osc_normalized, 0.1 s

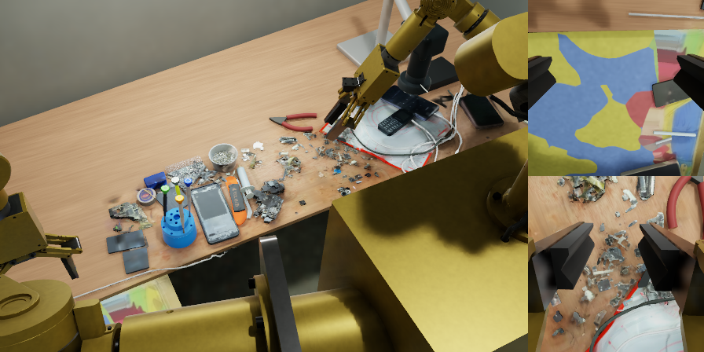R 536 -187 92, 22 38 -90, 91 -41 5, 38. L 355 487 140, 1 0 -100, 3 -100 0, 91. Camera -207 329 953, 59 -27 -76, -42 -91 0

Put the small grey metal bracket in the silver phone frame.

[0.132, 0.028, -0.072, -0.013, 0.034, 0.102, 0.26, 0.000, 0.000, 0.000, 0.000, 0.000, 0.000, -1.00]
